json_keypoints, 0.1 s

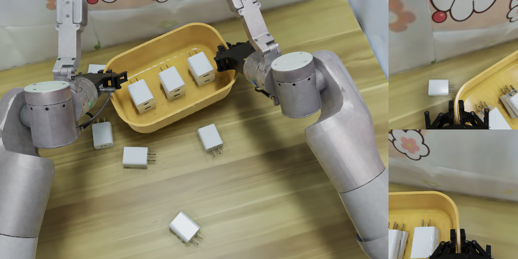R 582 -160 94, 75 15 -64, 19 -98 0, 7. L 591 77 93, 62 -29 -73, -31 -95 11, 8. Camera 119 36 842, 39 -11 -92, -28 -96 0
{"right": {"points": [492.0, -177.7, 171.5, 579.5, -146.4, 94.4, 584.7, -173.1, 94.4]}, "left": {"points": [516.1, 111.0, 180.2, 586.7, 63.5, 94.4, 595.4, 89.9, 91.4]}}

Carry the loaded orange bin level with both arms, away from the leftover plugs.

{"right": {"points": [492.3, -221.8, 177.8, 580.8, -195.0, 100.7, 584.5, -214.6, 100.7]}, "left": {"points": [515.6, 67.2, 189.9, 588.5, 22.5, 105.1, 594.8, 41.3, 103.0]}}
